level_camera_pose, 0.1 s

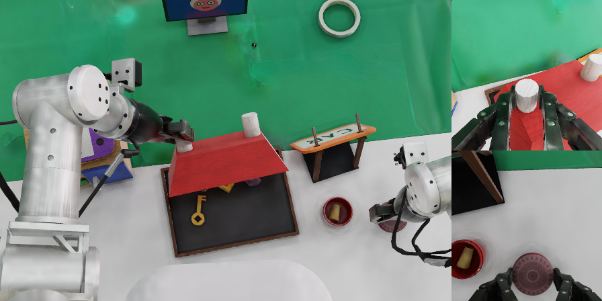R 342 1279 195, 0 100 -1, 100 0 7, 63. L -86 1172 335, 40 91 11, 92 -40 -2, 30. Camera 1314, 0 97 26, 100 0 0
R585820299500600499600500507063 L479793334540591511592460498030

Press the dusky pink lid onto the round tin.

R583814299500600499600500507044 L479793334540591510592460498000
